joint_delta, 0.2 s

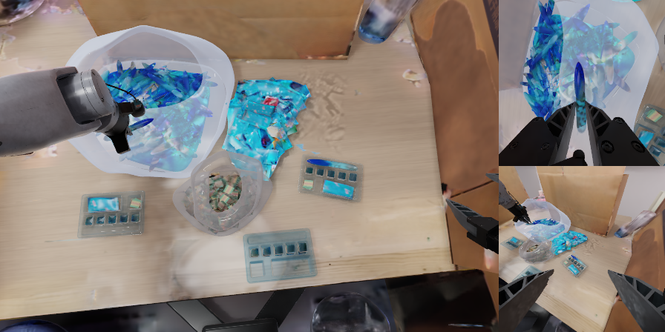R joints 13 57 -8 -129 53 31 50, 251 -394 330, 74 31 -59, 40 -92 2, 82. L joints -17 -63 59 -78 -70 25 -17, 546 215 121, 35 -2 -94, -91 -26 -34, 14. Camera 94 -31 848, 41 -4 -91, -10 -99 0

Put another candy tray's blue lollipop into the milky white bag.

L549478466564491502524495
